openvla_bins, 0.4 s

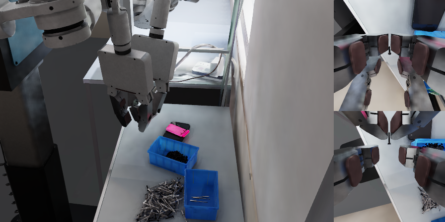R -105 45 1255, 7 76 65, 88 26 -39, 52. L -85 34 1294, -18 95 25, 88 27 -39, 15. Camera 830, 0 -83 -55

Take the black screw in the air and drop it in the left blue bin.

113 138 103 128 128 128 255 128 128 128 128 128 128 38
